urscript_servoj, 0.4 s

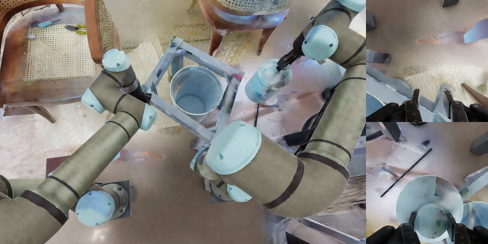R joints 46 -92 93 -92 -90 -68, 436 -506 671, 0 0 -100, -42 91 0, 46. L joints 54 -91 120 -118 -98 -21, 403 92 492, -9 -9 -99, 25 96 -11, 39. Camera 74 1 1334, 25 -10 -96, -14 -99 7
servoj([0.7993, -1.6046, 1.6266, -1.6037, -1.5767, -1.1933]) # right
rq_move(121) # right
servoj([0.9341, -1.5912, 2.0907, -2.0632, -1.7106, -0.3636]) # left
rq_move(143) # left

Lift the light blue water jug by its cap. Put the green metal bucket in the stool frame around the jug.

servoj([0.8696, -1.6143, 1.6367, -1.6042, -1.5775, -1.1229]) # right
rq_move(238) # right
servoj([0.9340, -1.5887, 2.0906, -2.0631, -1.7102, -0.3637]) # left
rq_move(144) # left
